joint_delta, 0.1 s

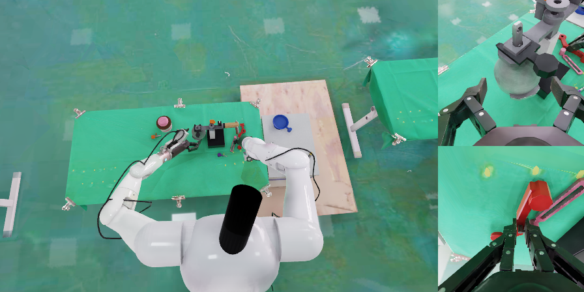R joints 84 -76 -105 55 -134 -38 -32, 540 -118 24, 43 9 -90, -20 98 0, 12. L joints -48 47 44 -65 62 29 -7, 525 146 155, 62 -55 -55, -68 -74 -2, 93. Camera 55 30 1415, 30 -1 -95, -3 -100 0

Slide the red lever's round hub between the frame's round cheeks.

R537530470562528492427488 L500500500500500500500499
